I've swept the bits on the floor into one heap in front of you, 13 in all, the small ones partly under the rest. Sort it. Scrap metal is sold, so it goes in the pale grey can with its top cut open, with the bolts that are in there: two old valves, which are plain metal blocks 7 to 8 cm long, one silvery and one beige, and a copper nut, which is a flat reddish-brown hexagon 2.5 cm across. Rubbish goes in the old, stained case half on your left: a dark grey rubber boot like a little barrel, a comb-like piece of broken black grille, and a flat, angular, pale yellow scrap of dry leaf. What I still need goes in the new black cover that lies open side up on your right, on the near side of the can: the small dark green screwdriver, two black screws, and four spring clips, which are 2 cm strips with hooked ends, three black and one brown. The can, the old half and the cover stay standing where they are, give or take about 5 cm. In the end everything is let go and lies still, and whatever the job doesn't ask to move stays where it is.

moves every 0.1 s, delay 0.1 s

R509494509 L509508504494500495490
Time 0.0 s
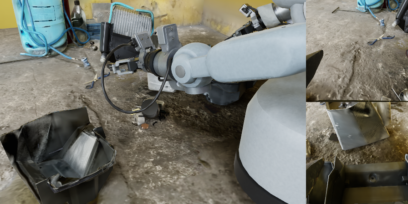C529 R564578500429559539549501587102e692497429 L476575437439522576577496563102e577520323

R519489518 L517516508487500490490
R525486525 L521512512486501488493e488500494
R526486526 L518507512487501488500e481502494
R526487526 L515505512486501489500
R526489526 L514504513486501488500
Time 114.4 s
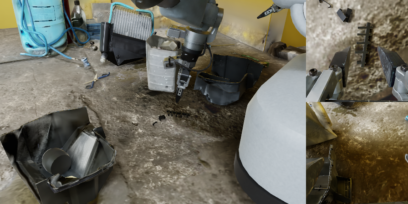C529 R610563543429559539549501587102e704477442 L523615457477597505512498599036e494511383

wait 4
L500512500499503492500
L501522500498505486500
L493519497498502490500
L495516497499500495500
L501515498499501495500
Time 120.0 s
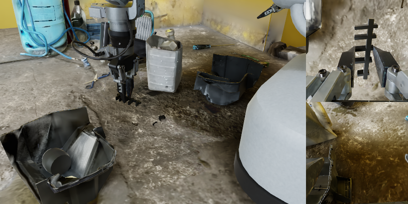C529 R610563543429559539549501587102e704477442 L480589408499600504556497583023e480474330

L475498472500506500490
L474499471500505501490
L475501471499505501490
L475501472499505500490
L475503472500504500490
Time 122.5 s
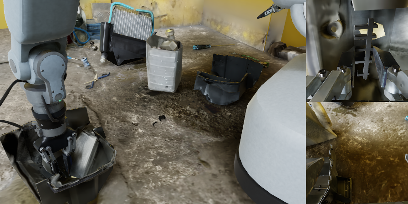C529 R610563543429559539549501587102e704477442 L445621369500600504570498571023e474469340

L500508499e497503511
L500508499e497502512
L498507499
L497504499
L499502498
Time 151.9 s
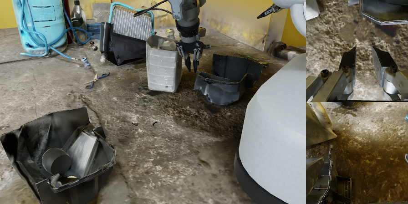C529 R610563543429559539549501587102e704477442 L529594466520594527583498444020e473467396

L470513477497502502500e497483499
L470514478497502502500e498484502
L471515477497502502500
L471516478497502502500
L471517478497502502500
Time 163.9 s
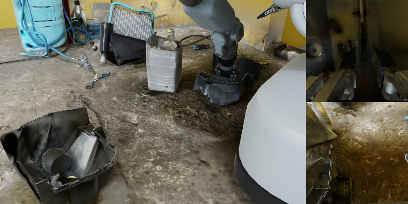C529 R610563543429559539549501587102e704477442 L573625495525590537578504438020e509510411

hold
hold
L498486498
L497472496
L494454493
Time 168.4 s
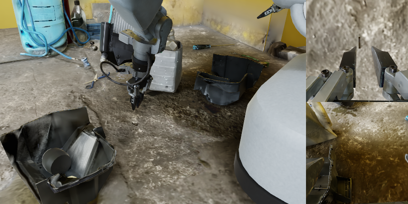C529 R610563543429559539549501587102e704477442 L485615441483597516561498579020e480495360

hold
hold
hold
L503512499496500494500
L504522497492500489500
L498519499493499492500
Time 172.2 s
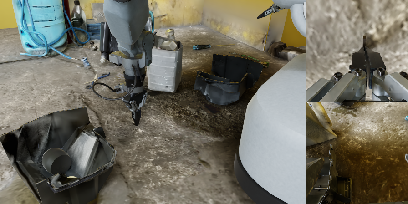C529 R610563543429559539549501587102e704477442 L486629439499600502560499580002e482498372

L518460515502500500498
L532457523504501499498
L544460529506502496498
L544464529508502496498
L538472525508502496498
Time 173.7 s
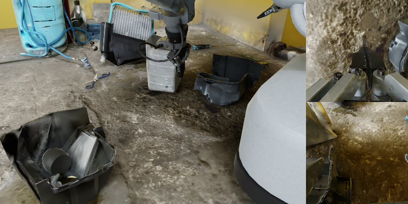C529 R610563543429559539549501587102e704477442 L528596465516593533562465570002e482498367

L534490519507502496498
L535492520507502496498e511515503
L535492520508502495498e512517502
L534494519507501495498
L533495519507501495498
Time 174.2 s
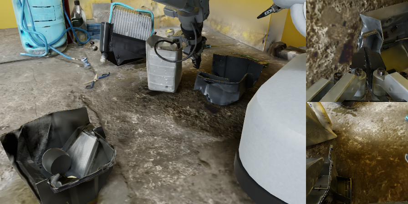C529 R610563543429559539549501587102e704477442 L543592475523587544561452563002e486504369

L534495520507502495498
L531498519506501496498
L532500520506501497498
L533503519505501497498e518519510
L533506518504501497498e520519511
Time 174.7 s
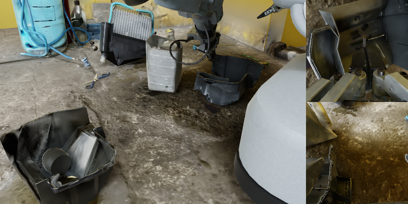C529 R610563543429559539549501587102e704477442 L558591485529580553559442555002e492510374

L532506520504501496498
L530508521504501497498
L528511520503501498498
L529516517
L527518517e526516518
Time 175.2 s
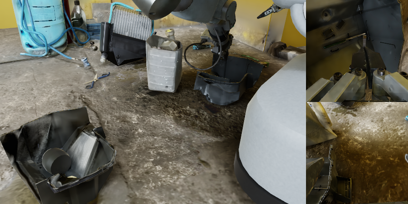C529 R610563543429559539549501587102e704477442 L572595495533575557558436550002e501517382

L525522517e528516517
L524524517
L519528516
L516531514
L509522506
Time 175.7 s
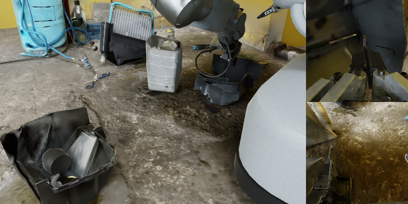C529 R610563543429559539549501587102e704477442 L582604504534574558557435550002e512522390

L505521503
L505521505
L506522504
L504516502e513506502
L503513500e511505499
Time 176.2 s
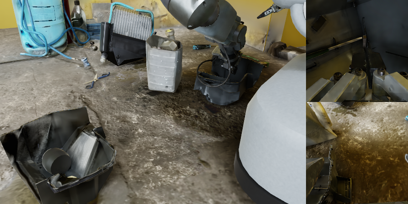C529 R610563543429559539549501587102e704477442 L585615507533575557558436550002e518524395

L503511499
L502510499
L502509499
L503508499
L504508499
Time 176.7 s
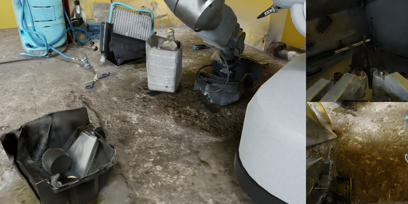C529 R610563543429559539549501587102e704477442 L584619507533575558557436551002e521526395

L504509499
L504507498
L504504498
L503501498
L504500499
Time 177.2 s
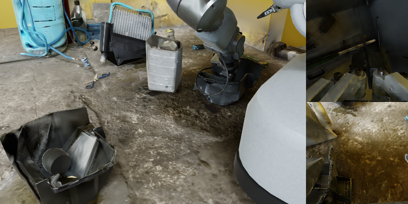C529 R610563543429559539549501587102e704477442 L584622507533575557557436551002e522526396

L504500499
L504500499
L503500499
L502500500
hold
hold
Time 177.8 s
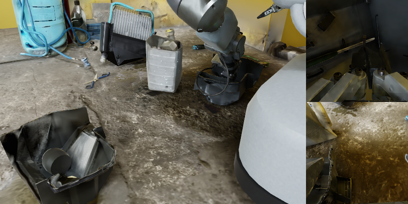C529 R610563543429559539549501587102e704477442 L585621507533575557557436551002e523526396

hold
L500500499500500500532
L500500499500500500532
L500500500500500500526
L499500500500499500509
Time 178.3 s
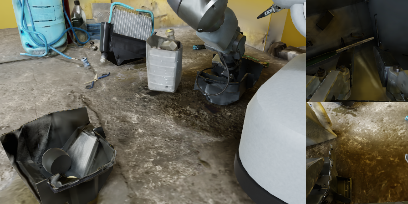C529 R610563543429559539549501587102e704477442 L586621507534575557557436551032e523526396

hold
hold
hold
hold
L499485500
L499471500
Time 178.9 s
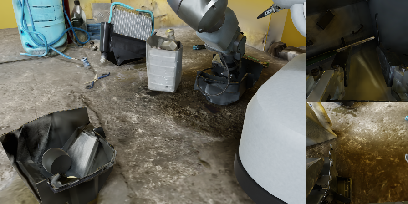C529 R610563543429559539549501587102e704477442 L585621505533576556557437552033e521526395

L499451501
L498440500
L497436497
L497436495e485497482
L496439494e489498484
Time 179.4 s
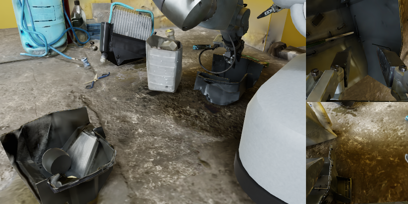C529 R610563543429559539549501587102e704477442 L583596503532576556558437552033e513523389

L498442494
L501465497
L500485502
hold
hold
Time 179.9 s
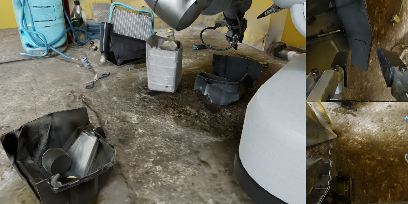C529 R610563543429559539549501587102e704477442 L582582501533575557557436551033e510523386

hold
hold
hold
hold
hold
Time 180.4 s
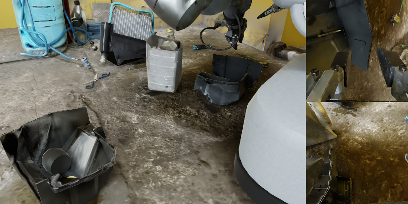C529 R610563543429559539549501587102e704477442 L582581501533575557557436551033e510523386

hold
hold
hold
hold
hold
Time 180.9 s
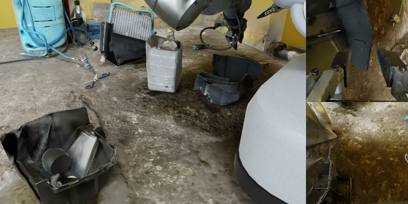C529 R610563543429559539549501587102e704477442 L582581501533575557557436551033e510522386

done
